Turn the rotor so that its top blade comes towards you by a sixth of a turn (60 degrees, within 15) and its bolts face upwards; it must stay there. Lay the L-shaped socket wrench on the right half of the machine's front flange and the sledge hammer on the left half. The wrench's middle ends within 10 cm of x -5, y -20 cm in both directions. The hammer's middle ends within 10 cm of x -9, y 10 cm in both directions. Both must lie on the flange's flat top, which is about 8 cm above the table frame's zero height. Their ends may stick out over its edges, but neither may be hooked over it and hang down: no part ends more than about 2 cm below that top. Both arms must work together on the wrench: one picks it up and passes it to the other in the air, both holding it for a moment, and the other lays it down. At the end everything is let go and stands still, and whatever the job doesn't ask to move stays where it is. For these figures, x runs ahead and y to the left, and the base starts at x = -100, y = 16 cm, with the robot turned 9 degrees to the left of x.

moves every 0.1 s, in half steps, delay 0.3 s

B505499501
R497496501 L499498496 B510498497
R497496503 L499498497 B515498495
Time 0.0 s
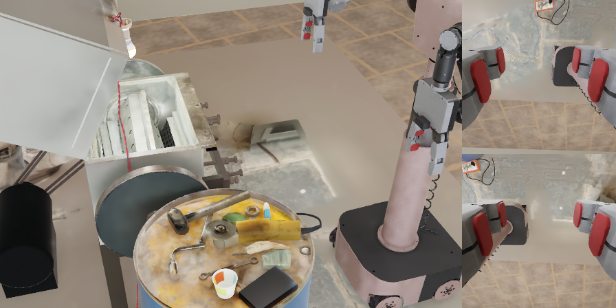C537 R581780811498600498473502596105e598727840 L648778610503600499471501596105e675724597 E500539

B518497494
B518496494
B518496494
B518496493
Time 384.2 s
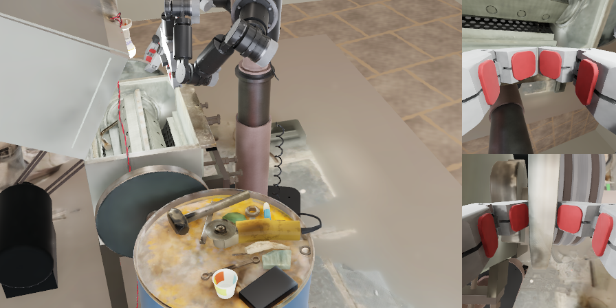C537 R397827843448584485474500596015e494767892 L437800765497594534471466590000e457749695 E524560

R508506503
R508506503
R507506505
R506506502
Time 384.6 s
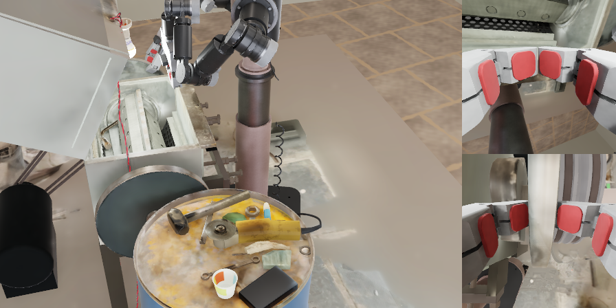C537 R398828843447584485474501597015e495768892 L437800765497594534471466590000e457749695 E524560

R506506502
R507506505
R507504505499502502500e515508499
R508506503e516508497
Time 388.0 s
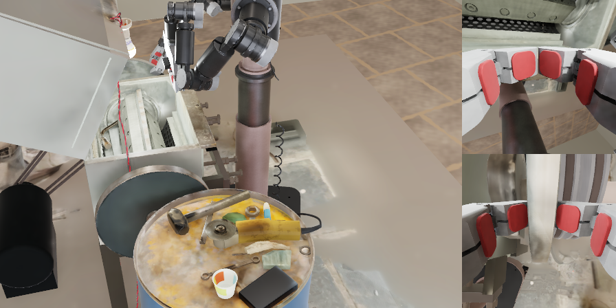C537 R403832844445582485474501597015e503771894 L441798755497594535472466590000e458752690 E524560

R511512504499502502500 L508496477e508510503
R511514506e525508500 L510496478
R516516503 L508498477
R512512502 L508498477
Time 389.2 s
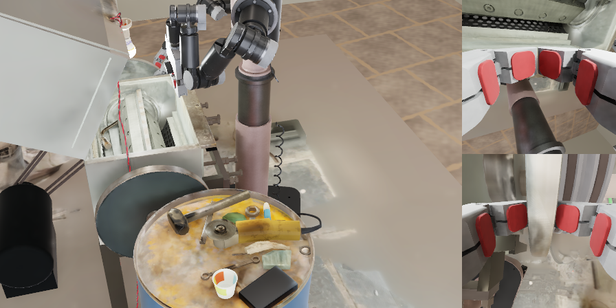C537 R406836845444582485474500596015e509774895 L444797745498594535471466589000e463756698 E524560

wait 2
R501500503499502497500
R502500505499504497500
R499498502
hold
R498498499
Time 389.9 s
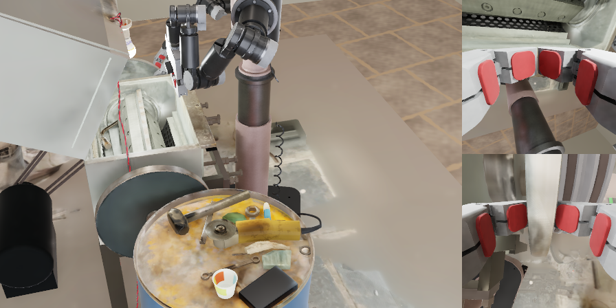C537 R406836845445582485474500596015e508774895 L444797745498594535471466589000e464757698 E524560

R496496499
R496494499501502498500
R494494500
R492492497
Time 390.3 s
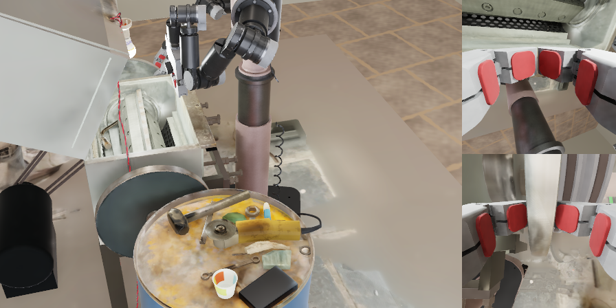C537 R406836845445582485474501597016e508774895 L444797745498594535471466589000e464757698 E524560

R492492497
R491492497499500497500
R491490497
R490490499
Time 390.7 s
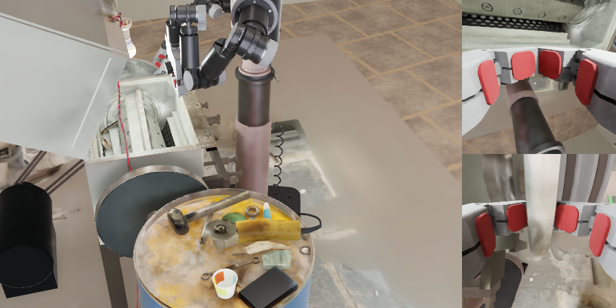C537 R406836845447584486475500597016e505774894 L444797745498594535471466589000e464757698 E524560

R492492497
R494494498
R494496498501502498500
R496498499
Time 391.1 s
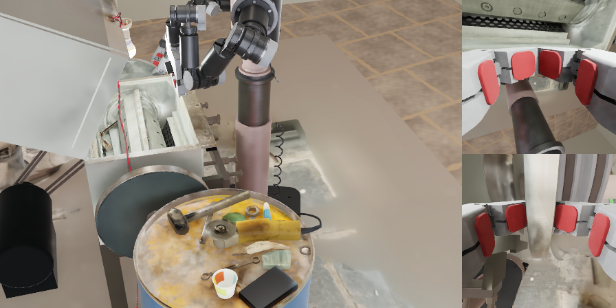C537 R404834845448584486474501597015e502772893 L444797745498594535471466589000e463757698 E524560

hold
hold
hold
R502502501
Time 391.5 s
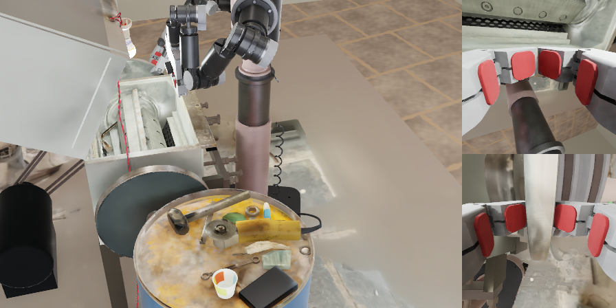C537 R403832845448584486475500597015e500772892 L444797745498594535471466589000e464757698 E524560

R504504501
R506506502
R508508503
R508508503499500502500
R510510501
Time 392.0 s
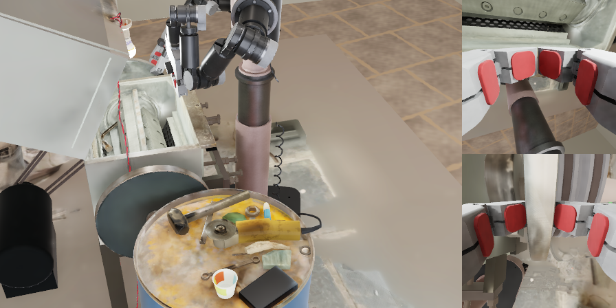C537 R402832845447584486475500597015e500772892 L444797745498594535471466589000e464757698 E524560

R512514502
R511514504
R513514505499500502500
R513514505
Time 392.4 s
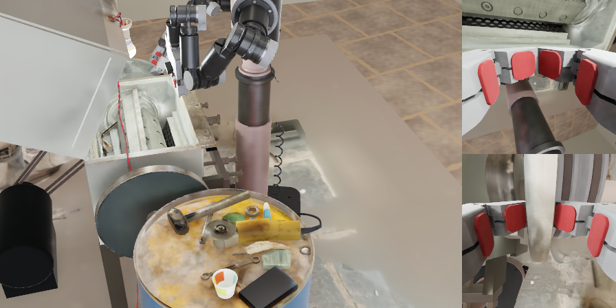C537 R402832845445583485475501597015e502773893 L444797745498594535471466589000e464757698 E524560

R513514505
R511514504
R511514504499500502500
R511514504
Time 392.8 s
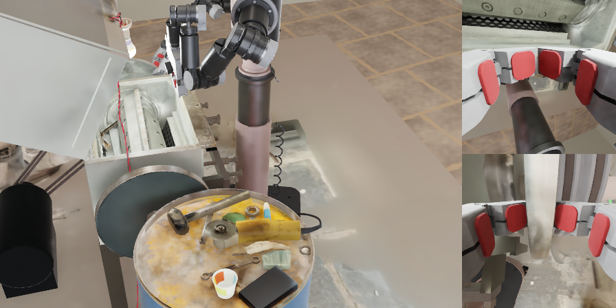C537 R405835845445582485475501597015e507774894 L444797745498594535471466589000e464757698 E524560

R514516503
R512514502
R509514503
R511516504499500502500
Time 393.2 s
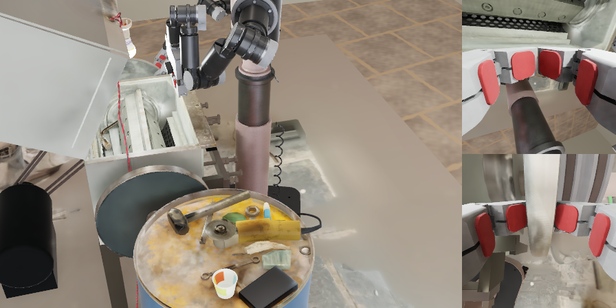C537 R407837846444581485475501597015e510775895 L444797745498594535471466589000e464757698 E524560

R511516506
R513516505
R508510503
R508510503
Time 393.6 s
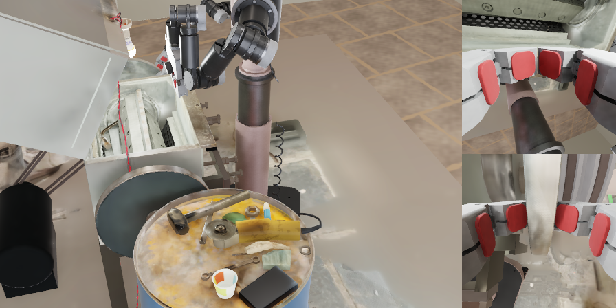C537 R408839846443580484475501597015e514775896 L444797745498594535471466589000e464757698 E524560

R508512503499500502500
R508512503
R509512503
R508510503
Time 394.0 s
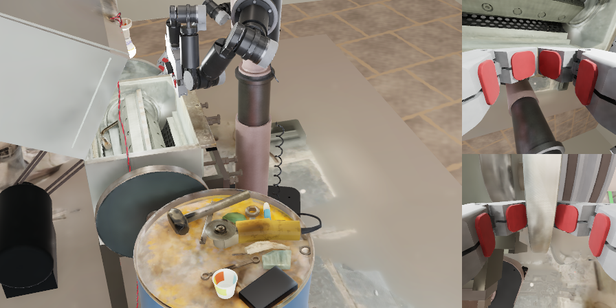C537 R409841846442580484475501597015e516776896 L444797745498594535471466589000e464757698 E524560

R508512503
R506510502
R506508502
R506508502
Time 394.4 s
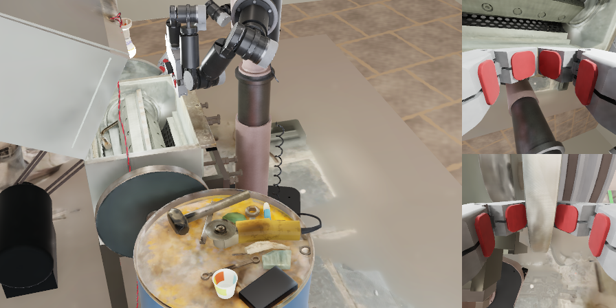C537 R410842847442580484475501597015e518776897 L444797745498594535471466589000e464757698 E524560

R506508502
R506508502499502502500
R506510502
R508510503
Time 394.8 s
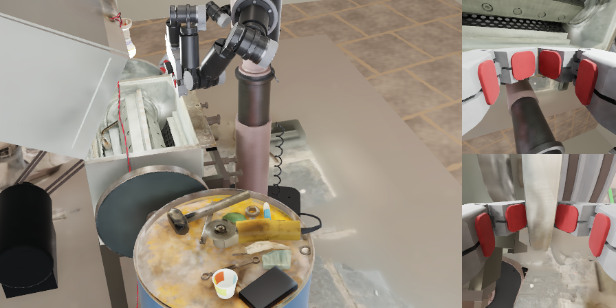C537 R411843847442580484475501597015e519776897 L444797745498594535471466589000e464757698 E524560

R506508502
R506508502
R506508502
R504506501
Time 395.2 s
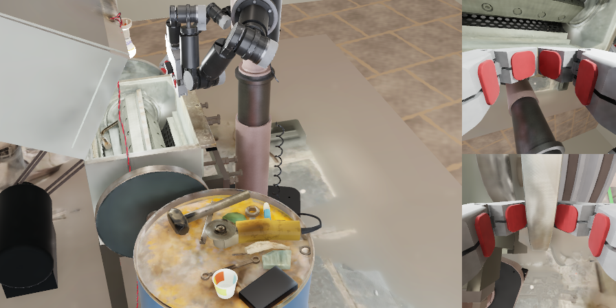C537 R411845847441579484475501597015e521776897 L444797745498594535471466589000e464757698 E524560

R504506501
R506508502
R506508502
R504506501
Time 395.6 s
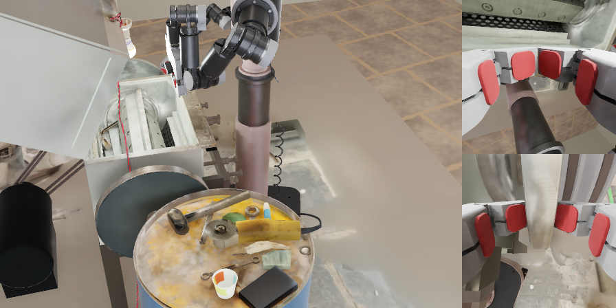C537 R412845847441579484475501597015e522776897 L444797745498594535471466589000e464757698 E524560

R504506501
R504506501
R504504501
R504504501
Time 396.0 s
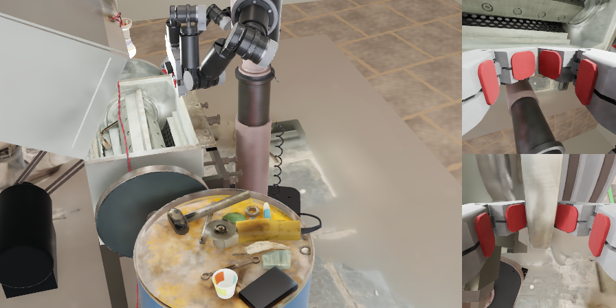C537 R412846847441579484475501597015e522776897 L444797745498594535471466589000e464757698 E524560

R504504501
R504502501
R504504501
R504504501
R502504501
R502502501
hold
R502500501
R500498500
R500498500
R500496500
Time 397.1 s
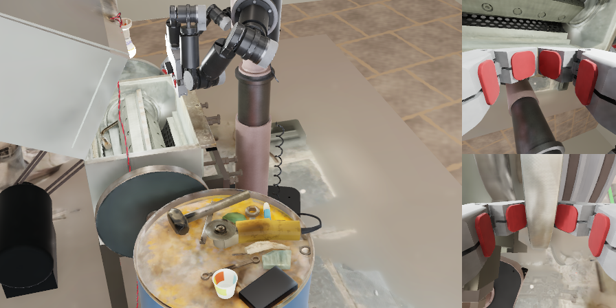C537 R412846847441579484475501597015e522776897 L444797745498594535471466589000e464757698 E524560

R497492501
R497492501
R496492499
R496492499501500498505
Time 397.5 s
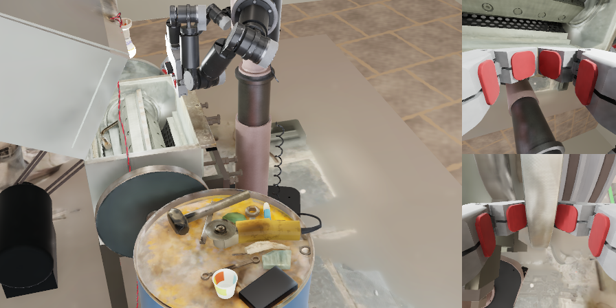C537 R412846847442580484476501597016e521776897 L444797745498594535471466589000e464757698 E524560

R497492501503498499505
R497492501502498501505
R499496502500500500505
R500498500500500500505
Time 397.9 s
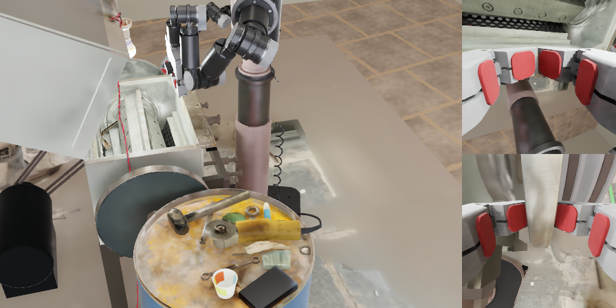C537 R412845847443581485476501597016e519776897 L444797745498594535471466589000e464757698 E524560

R502498501500500500513
R505496504500500500512
R508494503500500500514
R508494503500500500517
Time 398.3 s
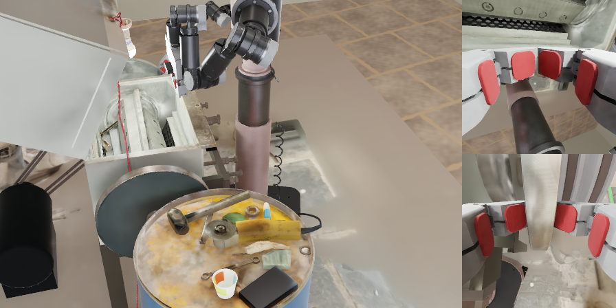C537 R411843847442580485475500597018e518776897 L444797745498594535471466589000e464757698 E524560

R500500500 B500500500
R500500500
R506494502
R501500503
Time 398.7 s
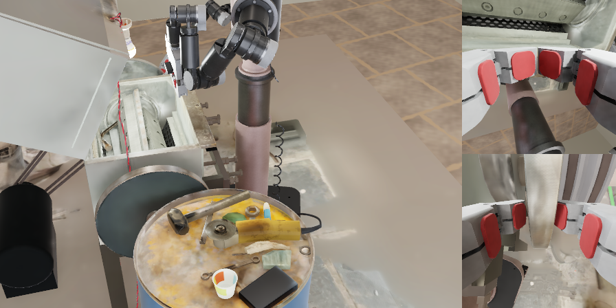C537 R412843847443580485475501597036e518776897 L444797745498594535471466589000e464757698 E524560

R499504502
hold
hold
hold
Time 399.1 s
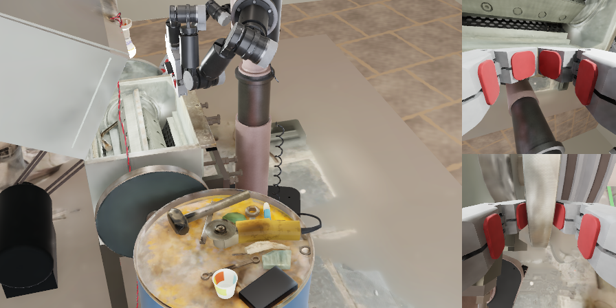C537 R412842847443580485475501597035e519776897 L444797745498594535471466589000e463757698 E524560

R500498500500500500508
R502498501500500500508
R504498501500500500513
R504494501500500500514
R504494499500500500515
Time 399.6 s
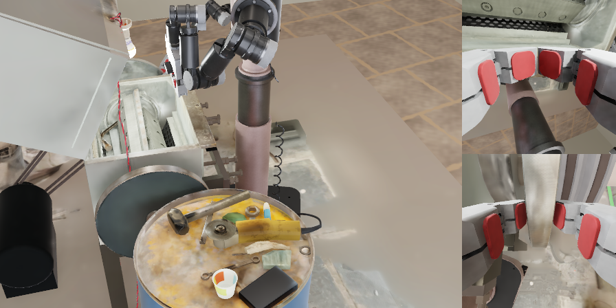C537 R412842847443580485475501597040e519776897 L444797745498594535471466590000e463757698 E524560

R504494499500500500512
R506488502
R504482501501500498500
R506464502502500494500
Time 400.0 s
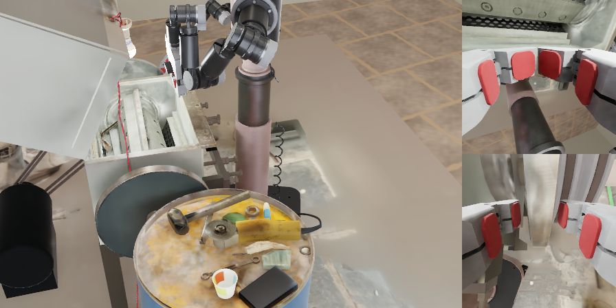C537 R413841847443580485475501597062e519776897 L444797745498594535471466589000e463757698 E524560

R508446501500500494500
R504438499500500494500
R502440501502500494500
R495438496
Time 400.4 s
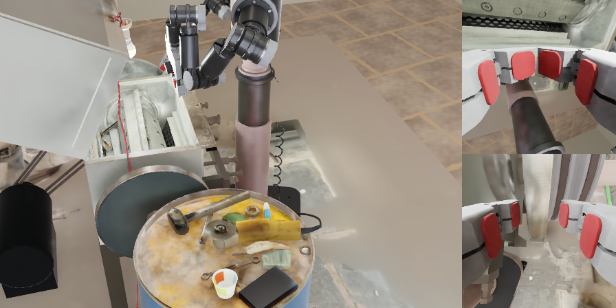C537 R415836849445583486475500597064e515775897 L444797745498594535471466589000e463757698 E524560

R492436497501500498500 L501498496
R487434500
R481434500
R482436498500500500506e461484453 L500510500
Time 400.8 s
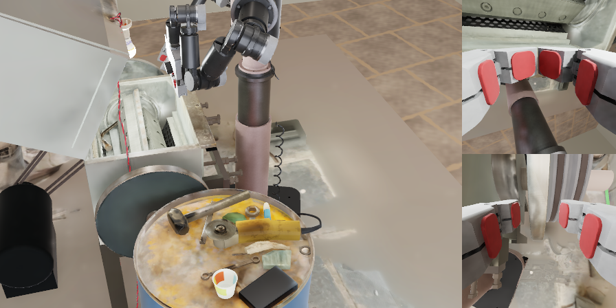C537 R415823849448585487475500597064e506770895 L444797745498594535471466589000e465756695 E524560

R480438497500500500506e459504410 L500512500
R479438493e453496427 L500516500
R479436493 L500514500
R487462495 L500508500
